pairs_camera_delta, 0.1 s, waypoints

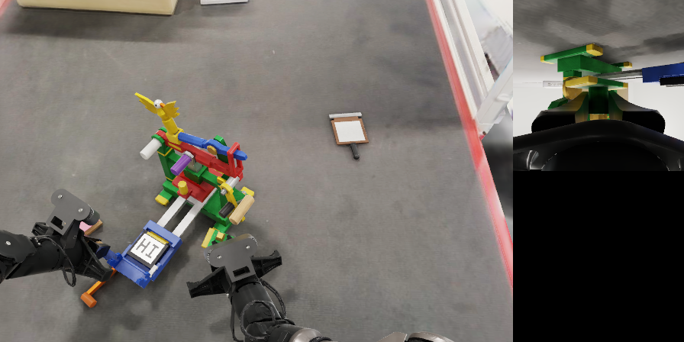R -60 137 767, -37 -42 83, -91 34 -23, 22. L -290 141 773, 28 10 95, -84 -45 30, 16. Camera 795, 0 -56 -83

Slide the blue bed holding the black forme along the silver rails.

R: position x=+12 y=-5 z=-11 rotation rx=+1.5 ry=-3.2 rz=-4.0 grip=-22 | L: position x=+0 y=+0 z=+0 rotation rx=-0.4 ry=+0.3 rz=+0.4 grip=-16
